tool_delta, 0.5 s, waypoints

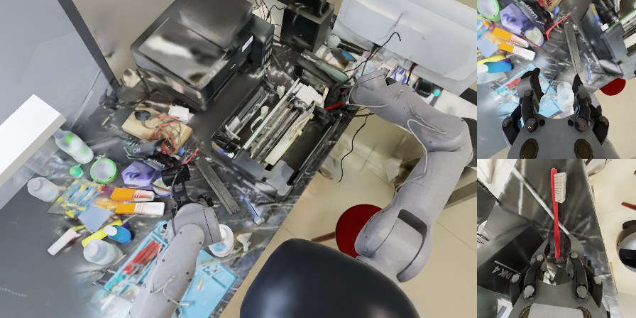R 381 1173 664, -14 93 33, 36 36 -86, 25. L -127 958 240, -15 86 48, 95 -1 31, 58. Camera 1194, 0 94 35, 100 0 0

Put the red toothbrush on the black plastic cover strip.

R499499504500499501499 L475397468497511507501
